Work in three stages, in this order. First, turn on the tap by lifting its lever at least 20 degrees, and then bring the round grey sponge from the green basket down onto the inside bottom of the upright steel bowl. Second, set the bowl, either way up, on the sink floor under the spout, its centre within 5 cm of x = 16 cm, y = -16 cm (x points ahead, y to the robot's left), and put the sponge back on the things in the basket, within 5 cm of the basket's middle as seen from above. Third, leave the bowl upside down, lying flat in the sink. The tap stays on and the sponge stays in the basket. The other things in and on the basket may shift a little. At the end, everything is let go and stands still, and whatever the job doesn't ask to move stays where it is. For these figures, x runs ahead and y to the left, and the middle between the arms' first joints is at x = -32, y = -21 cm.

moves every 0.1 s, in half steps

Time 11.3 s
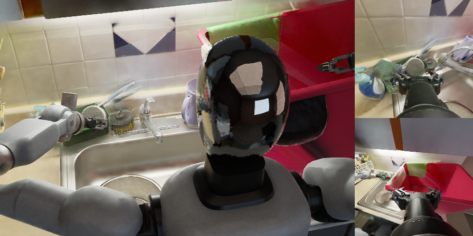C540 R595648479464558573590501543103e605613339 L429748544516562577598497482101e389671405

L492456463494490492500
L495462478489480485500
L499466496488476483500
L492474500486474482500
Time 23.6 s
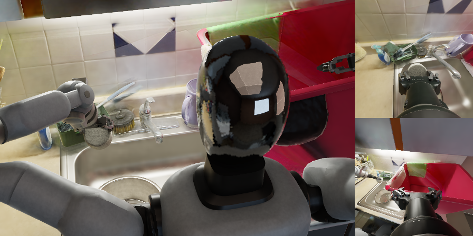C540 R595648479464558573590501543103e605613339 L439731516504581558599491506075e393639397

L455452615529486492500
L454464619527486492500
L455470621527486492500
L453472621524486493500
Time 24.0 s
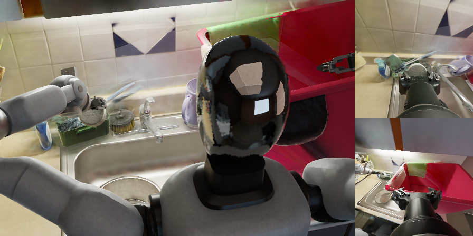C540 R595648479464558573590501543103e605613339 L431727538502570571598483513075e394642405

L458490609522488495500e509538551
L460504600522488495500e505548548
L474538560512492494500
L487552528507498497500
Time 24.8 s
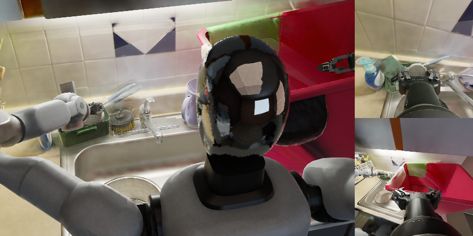C540 R595648479464558573590501543103e605613339 L426743552501562578596479516075e396654416

L494522507
L494520509
L496508509502500500522
L496496507502500500522
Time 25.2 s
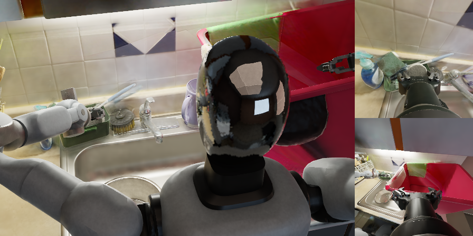C540 R595648479464558573590501543103e605613339 L426749553500562578596478517086e396657418

L496490507502500500517
L498486508502500500505
L498486508
L498486510
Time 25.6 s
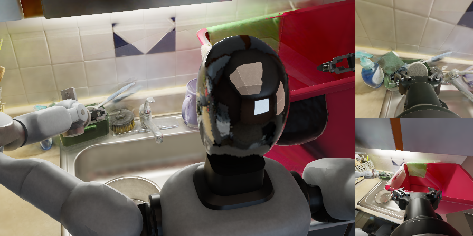C540 R595648479464558573590501543103e605613339 L426749552501563578596479517096e396657418

L498488508
L499492506
L500494502
hold
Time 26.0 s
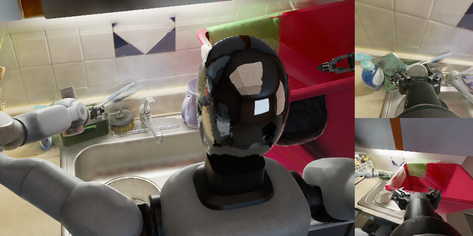C540 R595648479464558573590501543103e605613339 L425748553500562578596479517096e396657418

hold
hold
hold
L501476478
L500452455
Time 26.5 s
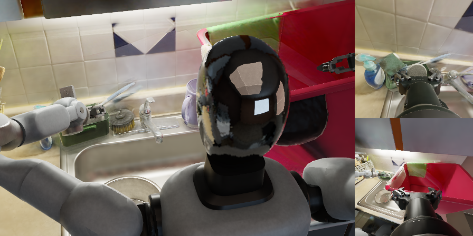C540 R595648479464558573590501543103e605613339 L425746552500562578596479517096e396656416

L508436430
L521436410496500501500
L548466398487500503494e474506428
L571494398483502504494e482514455
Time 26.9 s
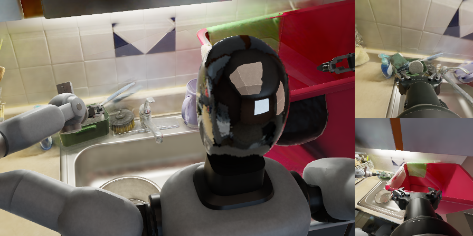C540 R595648479464558573590501543103e605613339 L428734534497566575596482520094e389653400

L586516397479504503489
L583518398478502505492
L583516400478502505489
L583518400478502505493e502506511
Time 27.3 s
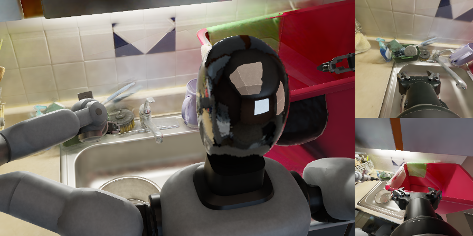C540 R595648479464558573590501543103e605613339 L443738513494577564597489523082e389653399

L582520406478502507489e505508524
L584528405478502507492
L588538416477502509488
L590550423477502511492
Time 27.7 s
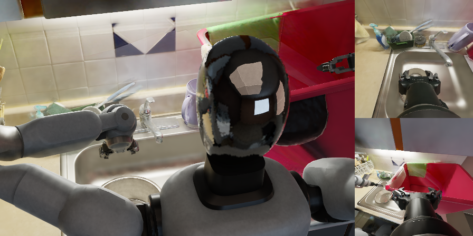C540 R595648479464558573590501543103e605613339 L460745496489585551597498524070e394652409

L589564443478502513489e557510616
L588576457478500513492e571528628
L586586477479498511489
L579588496482498514492
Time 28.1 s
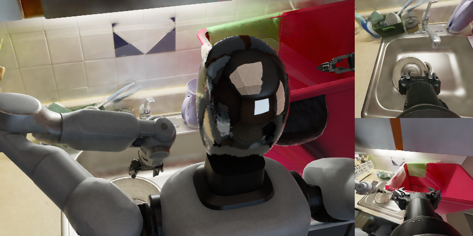C540 R595648479464558573590501543103e605613339 L478760489481590538597511524058e409656434

L573592505484498515490
L570592506484498515493
L554576506487496513492e587564566
L541560510489496510495e568560543
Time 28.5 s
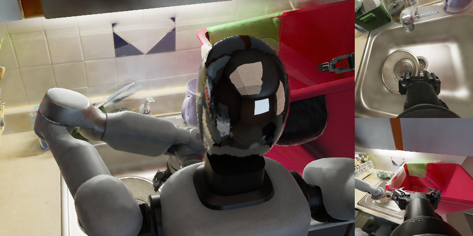C540 R595648479464558573590501543103e605613339 L491777489472592529595522523048e428666451

L521532509495498505500
L505510503
hold
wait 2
L491518504
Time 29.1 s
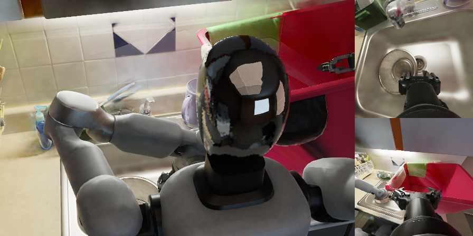C540 R595648479464558573590501543103e605613339 L493780490471592527595524523047e432670453

L486534509
L481546510498498500494
L481546510498498500494
L481544510500498500494
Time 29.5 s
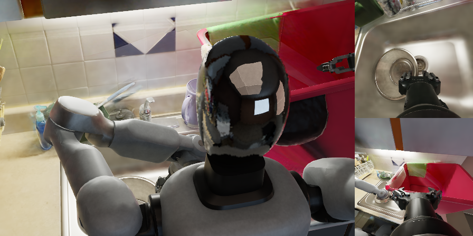C540 R595648479464558573590501543103e605613339 L490788492471592527594523523042e432674453

L483542510e493536494
L490526506500500500460e493528494
L496510501500500500460
L500500502500500500472
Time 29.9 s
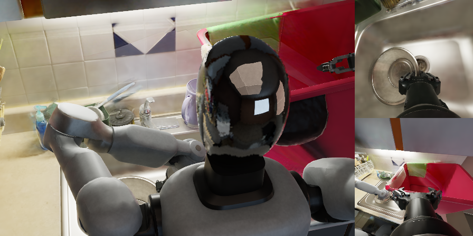C540 R595648479464558573590501543103e605613339 L488793493470592527594524523016e431678452

L500500500500500500485
L500500500500500500485
L500500500500500500485
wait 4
L506470501502498492490
L512440503504496484490
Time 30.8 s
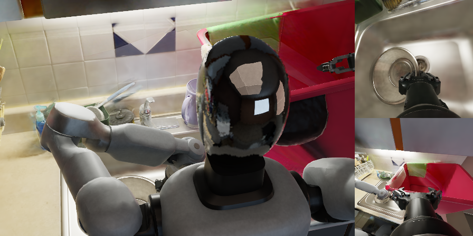C540 R595648479464558573590501543103e605613339 L488789493473592527595521524016e428676451

L519414505505494479490
L524408502505494477486
L524410504508492473487e435488454
L523418505511492470487e431504445
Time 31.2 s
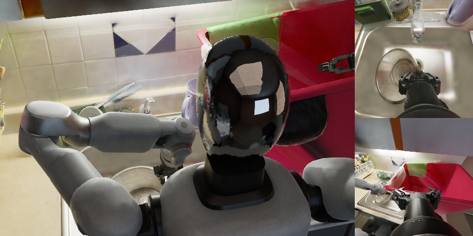C540 R595648479464558573590501543103e605613339 L492771494488595530595502530014e416671443

L522436503512490466490
L525446506513490464490
L523454505513490464490
L523456507513490464490e449544437
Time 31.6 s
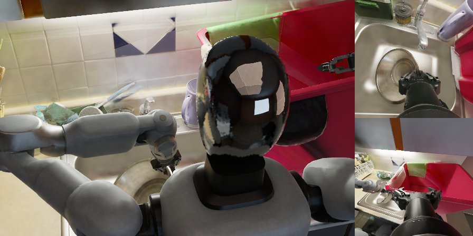C540 R595648479464558573590501543103e605613339 L496760496509592539590476537014e404673431

L522462509514490466490e453556436
L524466512515490464490
L523468514515490464490
L517470514516488467490
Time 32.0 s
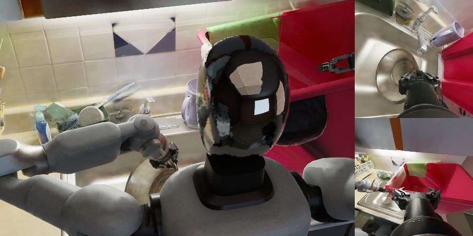C540 R595648479464558573590501543103e605613339 L500753499528582549577450540014e396682418

L519472517518488467490e477546441
L519474517518490467490e481552442
L518474519518490467490
L517470523520488468490
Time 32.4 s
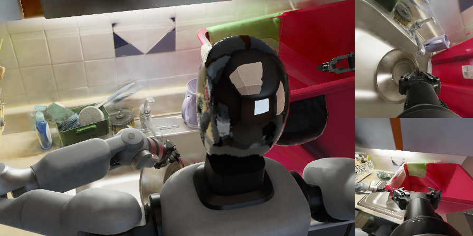C540 R595648479464558573590501543103e605613339 L503747504541567562560429538014e392690407

L517470524520488468490
L515472524520490468490
L512478529522490468490e502544466
L509484533521488470490e506552473
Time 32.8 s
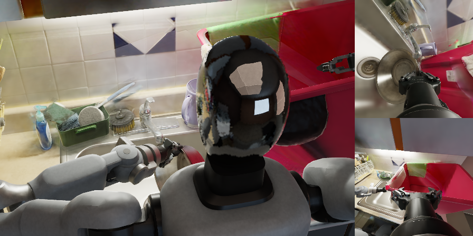C540 R595648479464558573590501543103e605613339 L505742509549546574539413529014e392696401

L506498534521488470490
L510500537523490471490
L498516526520490474490
L488524518518490477490
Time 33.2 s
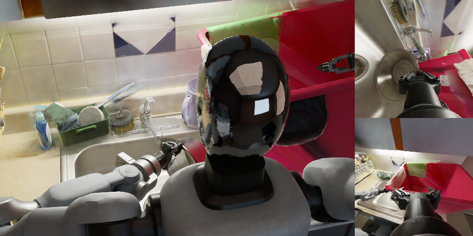C540 R595648479464558573590501543103e605613339 L505743514550524583518403517014e394705397

L469528493509494488490
L457526472e489500452
L449530461e482488444
L452538458
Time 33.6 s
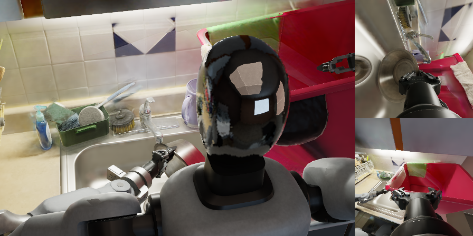C540 R595648479464558573590501543103e605613339 L499745510550518585513402513014e393706390

L452546460
L453552462495498503490
L469546474493498503490
L482540488493498504490
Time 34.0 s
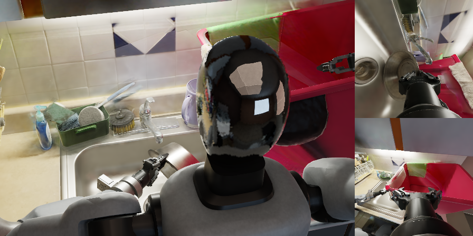C540 R595648479464558573590501543103e605613339 L492747504550516585513401511014e390703384

L491536494493498504490
L491534494493498503490
L491534494493498503490
L491534494493498503490
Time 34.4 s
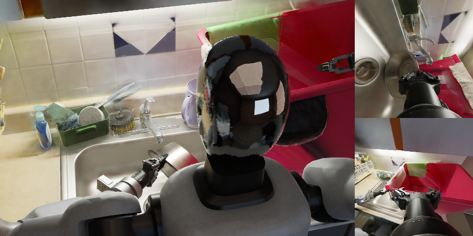C540 R595648479464558573590501543103e605613339 L492748504550516585513401511014e390703384

L493530494493500503490
L495528495493500503490
L497516495
L499508498
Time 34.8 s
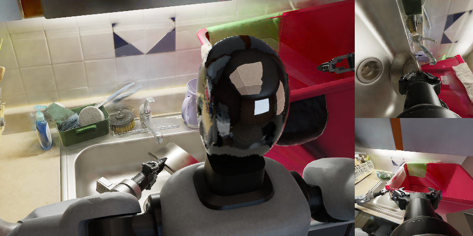C540 R595648479464558573590501543103e605613339 L491752504549519585514402514014e390703384

L500504498
hold
hold
hold
hold
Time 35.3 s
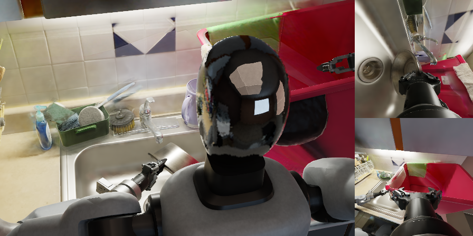C540 R595648479464558573590501543103e605613339 L491752503549520585514402515013e390702383

L494502490500510500514
L488506481500518502507
L480508481500520502524
L483500486500522500518
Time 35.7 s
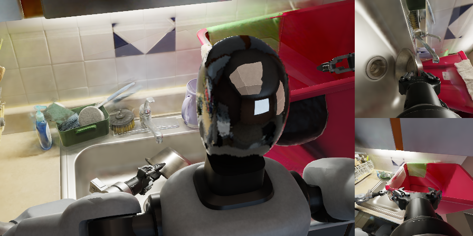C540 R595648479464558573590501543103e605613339 L489755499560522577516403515030e389699381

L482500490498522500530
L481500493498520501521
L483502492498522501530
L486504489499524504521
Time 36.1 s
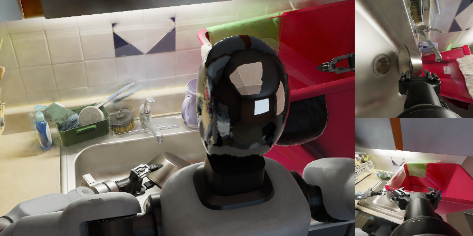C540 R595648479464558573590501543103e605613339 L487758495571526565520403516064e388696381

L484512488501524506531
L487514485501526506521
L490524479502528509521
L493530476506530512512
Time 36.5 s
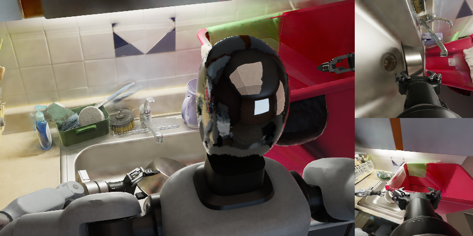C540 R595648479464558573590501543103e605613339 L485764489581532549530405512093e388696384

L494540474507530514511
L496542474508530516506
L496542474510528517500
L497538477512528517500
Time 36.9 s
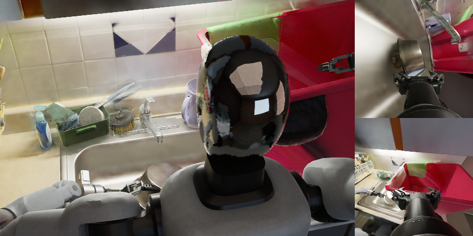C540 R595648479464558573590501543103e605613339 L484775481585541533544410499101e389698388

L497540479514526520500
L498538481514526520500
L500536484516524518500
L501534488518522519500e502488527
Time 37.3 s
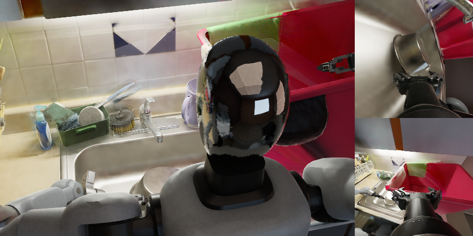C540 R595648479464558573590501543103e605613339 L483786476583552522556419482101e390698392

L500530490518518519500e500484525
L502528492516518518500
L498520491514516518500
L496510493512514517500
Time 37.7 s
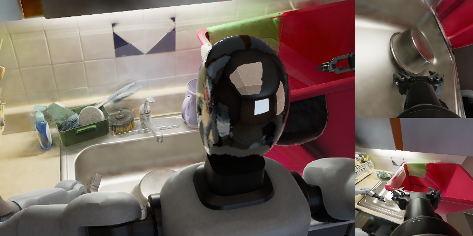C540 R595648479464558573590501543103e605613339 L481794473576562519564431468101e390696395

L489498493512510517500
L485494492512510517500
L485490492511510515500e491470496
L487492493511510515500e492472500
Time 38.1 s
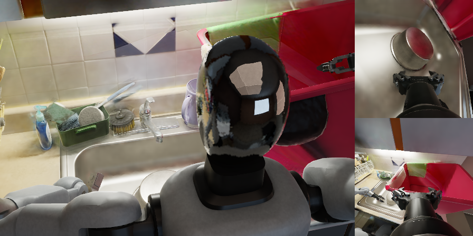C540 R595648479464558573590501543103e605613339 L476796471568570519571442459101e388692393

L495494497508508508500
L507492497
L508490502
L507490504
L507490504
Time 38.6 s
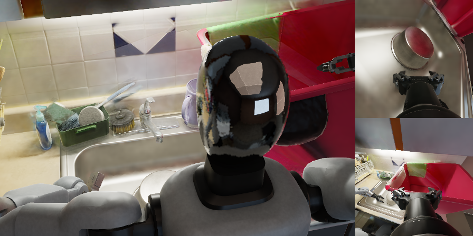C540 R595648479464558573590501543103e605613339 L475796470567572519572445457101e388691393

L508492502
L506494501
L503496503
L501496502
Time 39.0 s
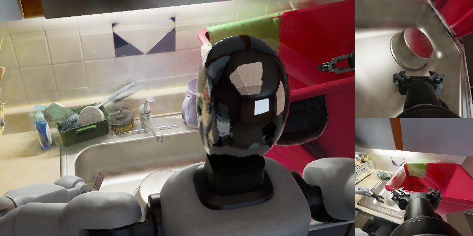C540 R595648479464558573590501543103e605613339 L476795470567571519571445456101e388690393

hold
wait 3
L487472495
L473444492
L458414496505494503500
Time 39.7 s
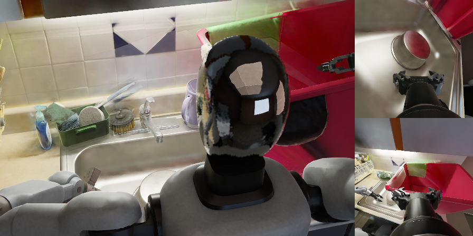C540 R595648479464558573590501543103e605613339 L474790469568571519571445456101e387688390

L456400496509492504500
L461392499517488506500
L466392504522484509500
L479408501521486509500
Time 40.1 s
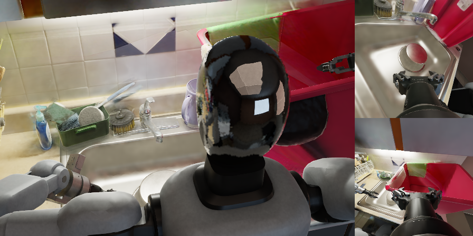C540 R595648479464558573590501543103e605613339 L464770470561572533578453458101e384677372

L487426501517490506500
L496464499510496502500
L498488500
hold
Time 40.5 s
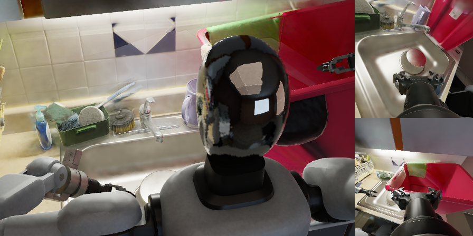C540 R595648479464558573590501543103e605613339 L463760470558571541580459457101e385673364

hold
hold
hold
hold
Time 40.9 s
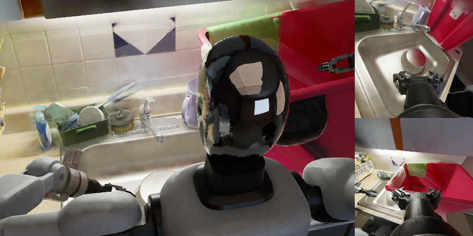C540 R595648479464558573590501543103e605613339 L463760470558571541581459457101e385673364

hold
hold
hold
hold
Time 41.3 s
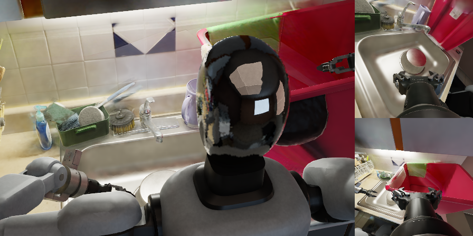C540 R595648479464558573590501543103e605613339 L462760470558571541581459457101e385673364

hold
hold
hold
hold
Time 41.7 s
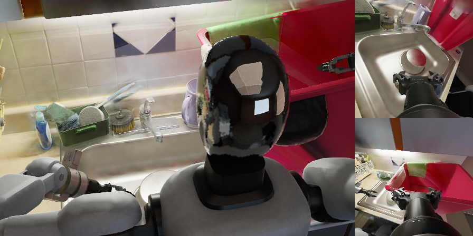C540 R595648479464558573590501543103e605613339 L462760470558571541581459457101e385673364

done
